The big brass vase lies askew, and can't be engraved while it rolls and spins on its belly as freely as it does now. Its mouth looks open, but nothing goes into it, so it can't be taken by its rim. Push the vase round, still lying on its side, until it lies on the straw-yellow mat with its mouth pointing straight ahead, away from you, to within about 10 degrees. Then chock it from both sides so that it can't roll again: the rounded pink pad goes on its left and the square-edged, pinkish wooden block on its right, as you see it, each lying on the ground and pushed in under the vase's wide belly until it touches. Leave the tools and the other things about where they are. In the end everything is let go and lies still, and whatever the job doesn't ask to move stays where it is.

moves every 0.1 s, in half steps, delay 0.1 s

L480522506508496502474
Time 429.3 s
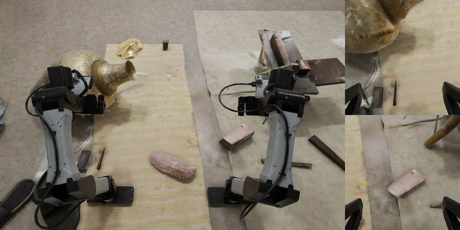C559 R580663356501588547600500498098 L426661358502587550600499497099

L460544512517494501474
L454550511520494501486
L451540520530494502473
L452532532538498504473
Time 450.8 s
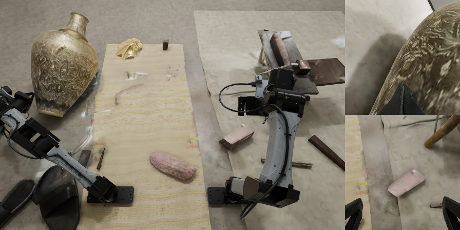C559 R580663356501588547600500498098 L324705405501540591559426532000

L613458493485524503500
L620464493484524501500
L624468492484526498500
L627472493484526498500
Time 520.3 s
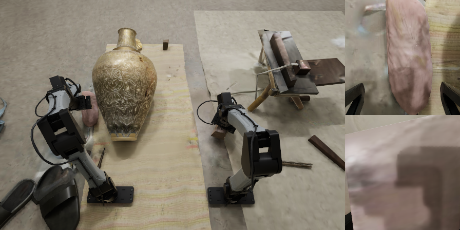C559 R569726370518594527585499447069 L385717392493592539598500519093

R501504502
R501504502
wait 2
R499504498
R499504498
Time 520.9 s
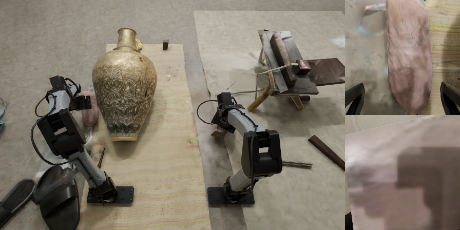C559 R569725370518594528585499447069 L385717392493592538598500519093

R501504497
R476500514497490499490 L491498497498488489491
R449494529499482498490 L482498495496476479491
R450494530499482498490 L484498494496476479495
R439488535499478498490 L481502486494470473491
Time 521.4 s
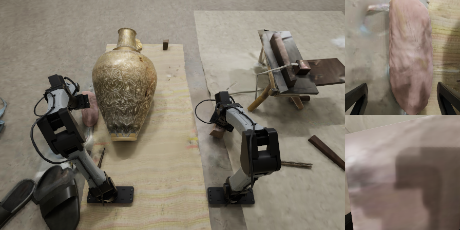C559 R566725373517594529587499451069 L383717393493593537597497524085

R439488535497478499490 L485504481492468467491
R452492529497482499490 L491502487496474472495
R443494530497480499490 L490502485493470468490
R438496529494480499490 L492502481491468465490
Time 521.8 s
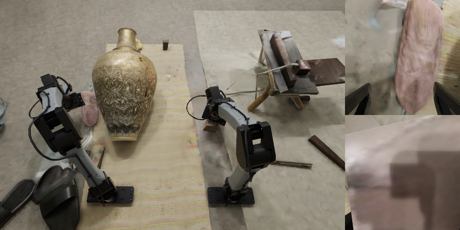C559 R557723379514594532592499461069 L379717392499594534592488538075

R447498525494482499490 L494500487495472470494
R441498530496478501490 L492502484493470468490
R438500529496476501490 L494502480491468465491
R446500526496478501490 L494500487495472470495
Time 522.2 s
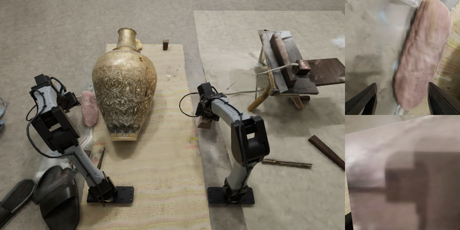C559 R548723384511594533595499470069 L376716391505594532583478551061

R433502530496476501490 L493502486493470468490
R429502530496474501490 L495502482493468464490
R441502527496478501490 L497502488493472468495
R435504529496476501490 L497504485494470466491
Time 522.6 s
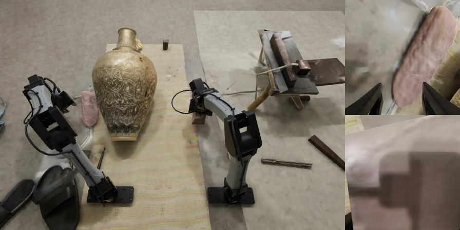C559 R538723391508594534598499482069 L373716390512594532572470563049

R433504530496474501490 L500504486492468462491
R441504527496478501490 L502502489492472467495
R432504528496476501490 L501506490492470467492
R429504527494474499490 L503508491492468462492
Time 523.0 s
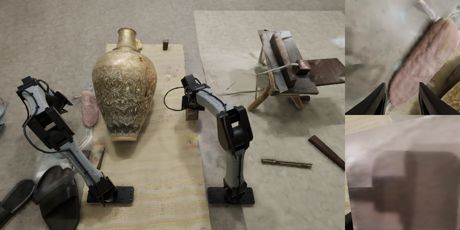C559 R529723397504594535600499493069 L370717390519593532558463573039

R440504525496478501490 L504508492492472467495
R436508526496476501490 L503514498493468464500
R433512525493474500490 L506518498491466461500
R445512522494478499490 L507514500492472467500
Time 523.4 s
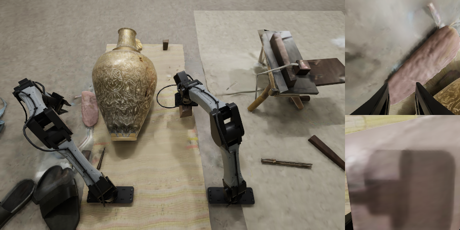C559 R520723403500594535600498504069 L368718391526591533542458581033

R441518522496482501490 L508520504493468464500
R443524519493486500490 L513524508491464461500
R438528529494486502490 L511528517491458458500
R441532527494488502490 L511530517491460458500
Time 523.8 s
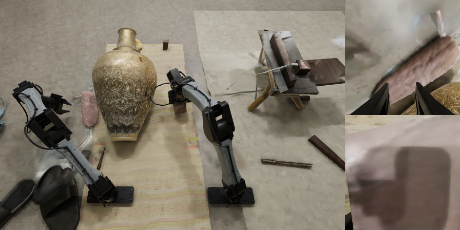C559 R511726409498594535599498512069 L368722393533588535523456587033

R456528513493490500490 L512524511492466462500
R468528502493492500490 L510522512494464461500
R476526497493494500490 L509518513494464461500
R480522494496496501490 L508516512494468466500
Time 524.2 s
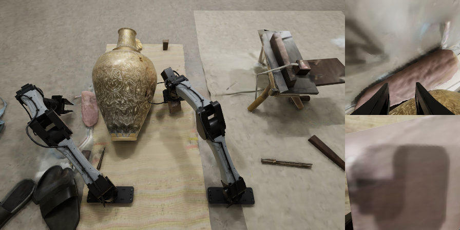C559 R505730413497594534599498516069 L369727396540583538502458591033

R482520495 L507518510496474472500
R482516495 L511516505496480476500
R483516497 L511514505498484479500
R483518499 L514520503497486481500
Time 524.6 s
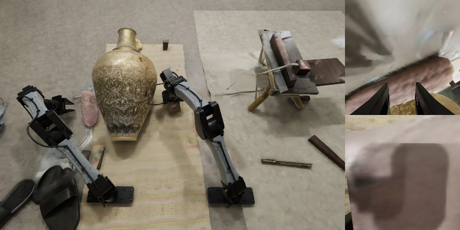C559 R504732413497594533599497517069 L369729398543580542488460591033

R483520499 L517526501497486481500
R483520499 L517528501497486481500
R483514499 L514518500497490485500
R484508501 L509502503500494488500
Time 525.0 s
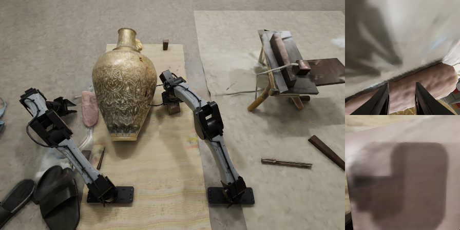C559 R503735413497595533599497517069 L370733399545578543480462590033

R484506501 L508498502502496492500
R486506500 L510496501502498492500
R487508499 L511498498499498491500
R487506499 L512500497499498491500
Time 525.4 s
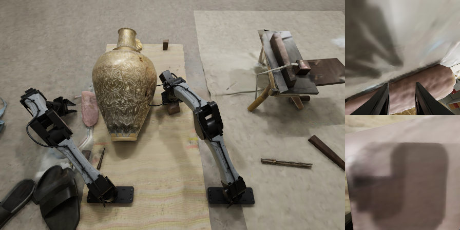C559 R503735413497594533599497517069 L370733399545578544478462590033

R487506499 L511500495499498491500
R487506499 L510502493498500494500
R488506500 L508502494
R490506499 L506500494
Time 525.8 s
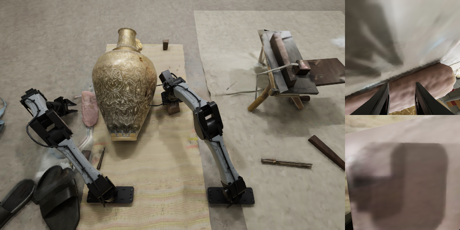C559 R503735413497594533598497518069 L371733399547576544477462590033

R492506498 L502500496
R496506498
R498506497
R498504497
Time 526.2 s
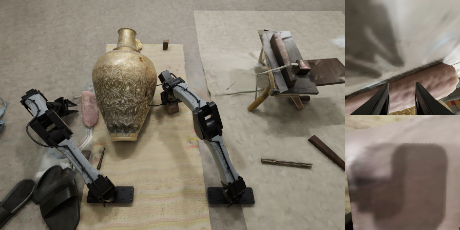C559 R502735413496594534598498517069 L371733399548576544476463590033

R501504497
R501504497
R501504497
R501504497
R501504497
R501504497
R502504499
R502504499
R501504497497500499523
R501504497497500499523
R502504499497500499518
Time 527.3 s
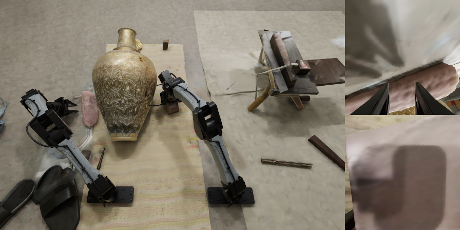C559 R501735413495594534598499518081 L371733399548576544476463590033

R511506495
R518506495495502496500
R518504495495502496500
R516504495495502496500
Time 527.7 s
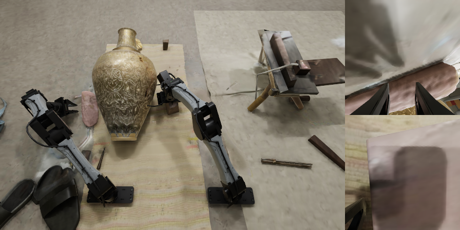C559 R499735413493594534598500519090 L371733399548576544476463590033

R513504494
R514476486497504499500
R515446476498506501500
R514436474499508503500
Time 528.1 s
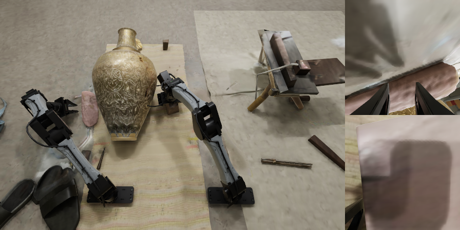C559 R500736412495595532598499518090 L371733399548576544476463590033

R517406467501508504500
R515382468506510508500
R513390472506508508500
R516414480500520514494
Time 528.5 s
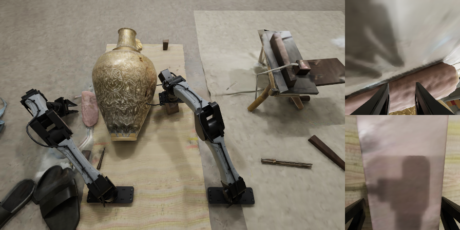C559 R502728408496595530599500514090 L371733399548576544476463590033

R517444486494532520494
R524464489490544525490
R527462497490548528493
R525460498491550530491 L512498507500502500500
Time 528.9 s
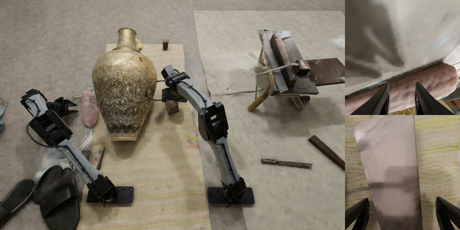C559 R505723406493596527600507499080 L371733399548576544476463590033

R525456498492550532494 L520498513500504500500
R533456502493554529490 L531498518500508500500
R543454507494558528493 L539498522500510500500
R548460511493558526490 L545498525500512500500
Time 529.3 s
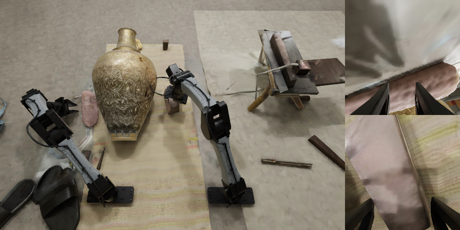C559 R506722406484596522595521477068 L372733399548576543477463590033

R549468513493560526493 L548500526500512500500
R547474517492560524488 L548504521499510498500
R532474512493556526493 L544504519499510498500
R509470513497552531500 L547504520499510498500
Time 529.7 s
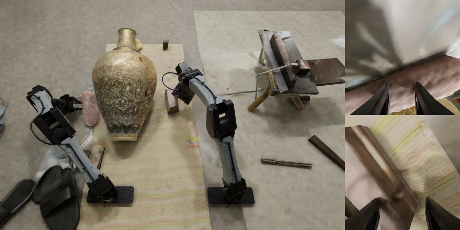C559 R514723408481596520581527448055 L377732403550576541482463591033

R500472512497550531500 L550504522499512498500
R495476515498550533500 L553504522499512498500
R496484519498550533500 L555504521499512498500
R498492523498552533500 L554506520499512498500
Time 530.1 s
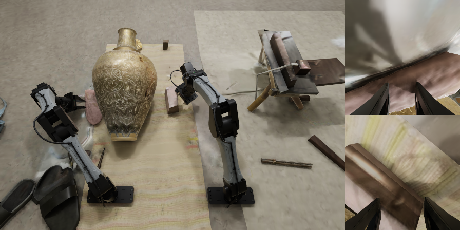C559 R515724409474594520562532428054 L382732405551577539486463592033

R499502527497552531500 L555506519499512498500
R498508530495554529500 L558506519499512498500
R493506526495550529500 L558506519499512498500
R492502520497538524500 L553506515499512498500
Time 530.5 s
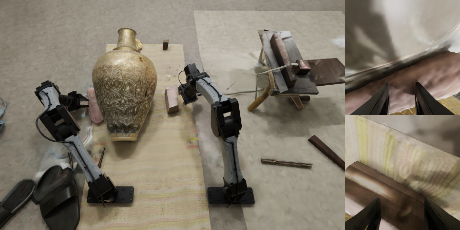C559 R516727412468592523537535414054 L386732407552577537489463592033

R489506512498526518500 L549506513498510497500
R489506509500520514500 L540506510498508497500
R489512505500516512500 L534506508498506497500
R489514502499514510500 L534506508499506498500
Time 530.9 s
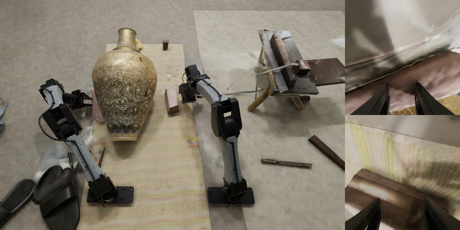C559 R515728414464589527521535409054 L390732409554577535492462592033

R491512504499512510500 L534506508499506498500
R489510505501512509500 L533506507498506497500
R491510501500508507500 L529506505498506497500
R492508498501504504500 L527506504
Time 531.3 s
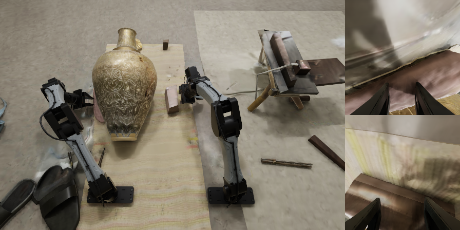C559 R514730414463588528514535407054 L392732409554577535494462592033

R494504499 L524506503
R495504496 L523506502
R497506495 L521506503
R496506493 L521506503
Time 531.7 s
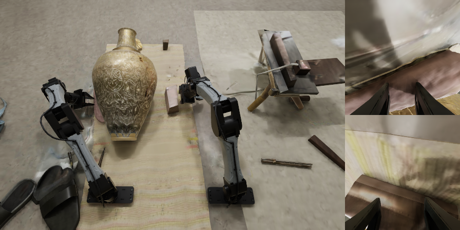C559 R514731415462588529512536407054 L393732409554577535494462592033

R498500497 L520506501
R496494501 L516506502
R497492502 L509506499
R498494501 L503506498
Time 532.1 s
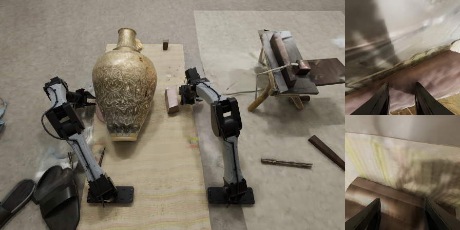C559 R514732414462588529512535407054 L395732410555577533496463593033

R500494500 L501506497
R500494500 L501506497
R500494500 L501504497
R500494500 L501504497
R500494500 L501506497
R500494500 L501506497
R500494500 L501504497
R500494500 L499504498
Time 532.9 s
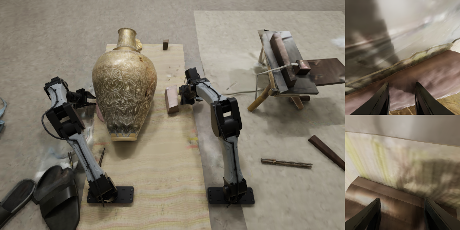C559 R514732414462588529512536407054 L396732410556576533496463593033

R500494500 L497504499
R500494500 L497504499
R500494500 L497504499
R500496500 L497504499
R500496500 L497502499
R478492500 L504502502
R457490500 L512502504499502503500
R437488499 L518502505499504503500
R425492502 L523502506
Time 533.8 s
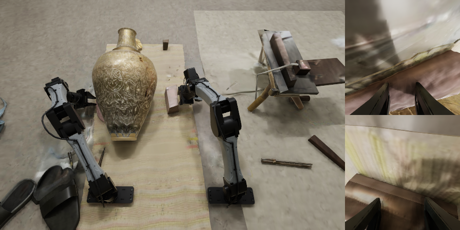C559 R512731414462588529511535407054 L396732410556576533495463593033

R415502501 L530500509499506503500
R410514502 L534500511499508503500
R412524501 L537496512501508502500
R420530498 L531496511501508502500
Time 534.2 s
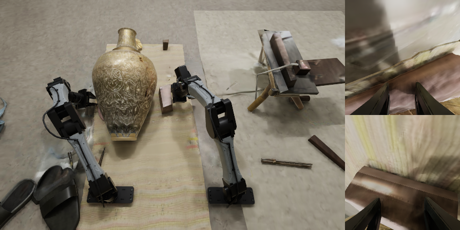C559 R502726414463587531511538408054 L399733411557576532497463593033

R433532496494498502500 L522496507
R443534494494498502500 L522494507501506502500
R448536494494496502500 L527494508501506502500
R457538493494496502500 L524494508501506502500
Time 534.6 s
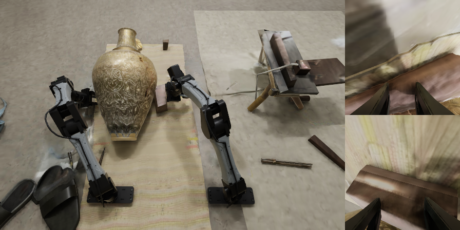C559 R496725415464588532510538408054 L402733411558576530500463593033

R454540492495496503500 L527494508501506502500
R454542492495494503500 L525494510501506502500
R451542491495494503500 L524494508501506502500
R447542492495494503500 L524494508501506502500
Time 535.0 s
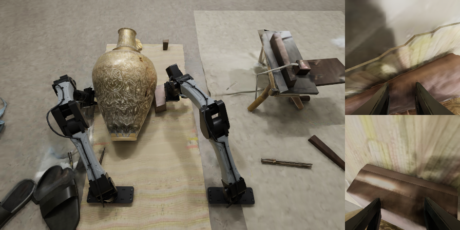C559 R494725415464588532509537408054 L405733412559576529502463593033

R444542491495494503500 L524494508501506502500
R446544490495494503500 L525494510501506502500
R451544491495494503500 L522494507
R457546490495494503500 L517494508
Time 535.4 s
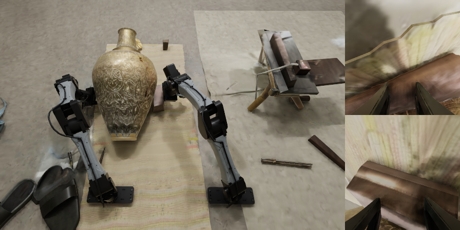C559 R492725415464588532509537408054 L407733413559576528503463593033

R460546490495494503500 L516494506
R463546491495494503500 L514494507
R463546491495494503500 L514494507
R463546491495494503500 L514494507
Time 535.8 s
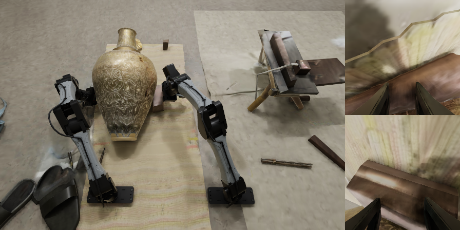C559 R491725415464588532509537408054 L407733413559576527504464593033

R463546491495494503500 L513494506
R465546490495492503500 L511494505
R469544489495492503500 L511494505
R475544488494494502500 L509494503
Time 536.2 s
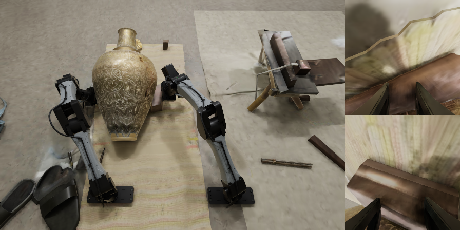C559 R490725416464587533509538408054 L408733413559576527505464593033

R476544489494494502500 L508494504
R478544488494494502500 L508494504
R478544488494494502500 L507494503
R478544488494494502500 L507494503
R476546489494494502500 L504494502
R478546488494494502500 L504494502
R478544488494494502500 L503494501
R475544488494494502500 L503494501
R476544489494494502500 L503494501
R478544488494494502500 L500494500
R478544488494494502500 L500494500
R476544489494494502500 L500494500
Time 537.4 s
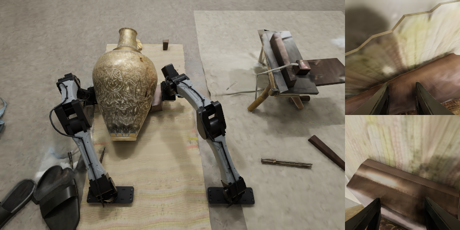C559 R490725416463587533509538408054 L409733413558577527506463593033

R476544489494494502500 L500494500
R478544488494494502500 L500496500
R478544488494494502500 L500496500
R476544489494494502500 L500496500
R500500500500500500500 L500500500
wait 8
R519494485503498501500 L481496489502496503500
R539486472 L463488477503492505500
R550464455506498501505 L448476465504488507500
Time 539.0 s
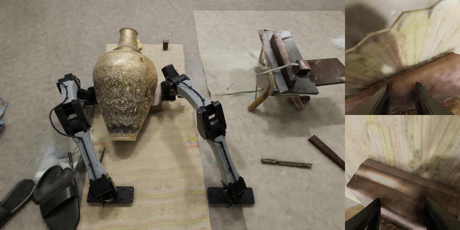C559 R490725415462586534509539409054 L409733413560575528505462592033

R558438450506498498505 L435466456505484511500
R547436474508498497500 L440468470506488513500
R534398490517500501510 L430448474512484518519
R528380488519500500510 L423432474515480523519
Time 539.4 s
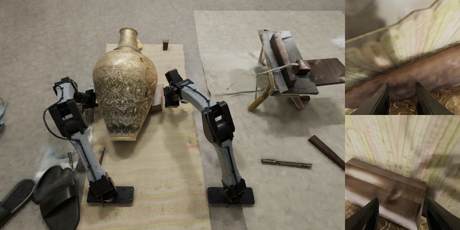C559 R494722406462587530511537408060 L408730407561573529500463593037

R532368472516500499515 L424418461515478523526
R530360461515500497511 L419406465517476525516
R531366453511500495515 L419408465515474526524
R535376451509500492510 L423416460511474524516
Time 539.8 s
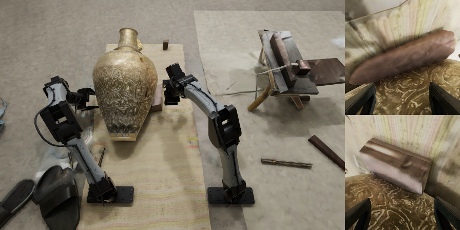C559 R493705402457583536511544411080 L404717402557573538495457590070

R538378453509502492515 L427424455510472522524
R540372455512504492510 L426424453507472522517
R541400468510504493505 L432450466506476520509
R541430482507506493500 L442474481503482519500
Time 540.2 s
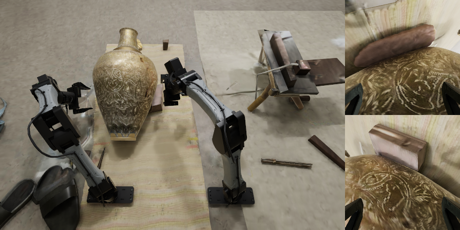C559 R492690395456582537513546412097 L400704396550572547488452587098

R540464495504508492500 L451500487498488516500
R539480501503508491500 L456510491495490515500
R538480504504508492500 L454508492498490516500
R535478506506508494500 L454508492498490516500
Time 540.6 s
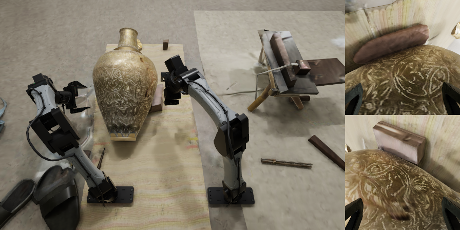C559 R493686392457582537514546412097 L399701395549572549487451586098

R530476506507506496500 L457508493498490516500
R522476505508504497500 L465506494497492514500
R518478505506502498500 L481502496498496511500
R509488503 L492498498499498506500
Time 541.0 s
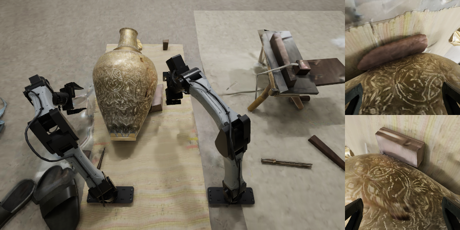C559 R496684392460583539513548413097 L394703394543575550485451586098

R502500503 L497496499
R498506501 L500494500
R498504501 L503494501
R498506501 L503494501
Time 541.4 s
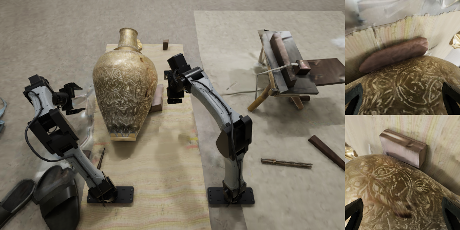C559 R497682393460582541513549414097 L393703394541576550486451586098

R498504501 L503496501
R498504501
R498504501
R498504501
